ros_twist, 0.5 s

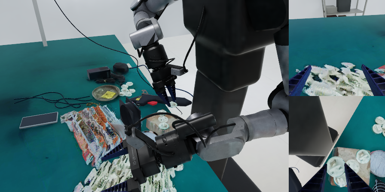R 119 -62 109, -28 48 -83, 86 51 1, 37. L 442 210 125, 95 -16 -28, -17 -99 1, 103. Camera 465 609 611, -27 -80 -53, -95 32 0

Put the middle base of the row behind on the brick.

right_twist: {linear: {x: 0.013, y: 0.060, z: -0.070}, angular: {x: -0.10, y: -0.06, z: 0.00}}
right_gripper: {position: 0.030}
left_twist: {linear: {x: 0.000, y: 0.000, z: 0.000}, angular: {x: 0.00, y: 0.00, z: 0.00}}
left_gripper: {position: 0.103}
